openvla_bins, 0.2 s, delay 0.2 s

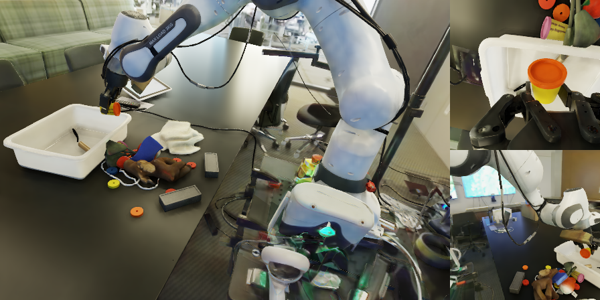R -415 -151 939, -47 67 57, -9 61 -79, 43. Camera 604, 14 -84 -52

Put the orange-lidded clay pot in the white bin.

117 130 139 125 132 130 9
